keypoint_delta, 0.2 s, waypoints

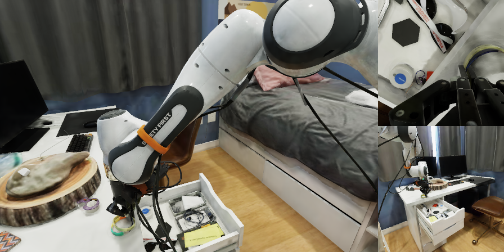R -197 517 483, 0 100 0, -53 0 -85, 5. Camera 531, -1 40 92, 100 2 0

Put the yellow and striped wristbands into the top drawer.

R505473505497501495504500503
